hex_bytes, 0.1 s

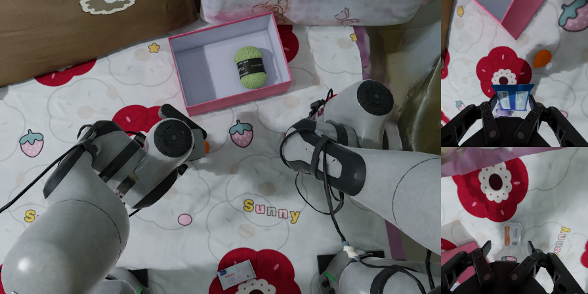R 220 1025 258, -13 99 4, -13 2 -99, 89. L -161 1035 210, -22 97 10, 80 24 -55, 79. Camera 1111, 0 97 22, 100 0 0

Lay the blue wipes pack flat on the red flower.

8038028048008008000007EF7DA8148237CB8DB577
